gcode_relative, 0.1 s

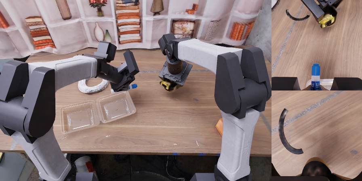R 424 -131 87, 45 -23 -87, -51 -86 -4, 58. L 388 77 102, 38 -59 -71, -92 -29 -25, 16. Camera -132 16 638, 68 2 -73, 1 -100 -2

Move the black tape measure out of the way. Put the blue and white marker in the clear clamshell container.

T1 G91 G1 X-3.3 Y7.4 Z-6.3 A0.1 B0.4 C-0.3 S45.9
T2 G91 G1 X-2.0 Y9.4 Z-4.6 A0.0 B0.3 C0.8 S0.0
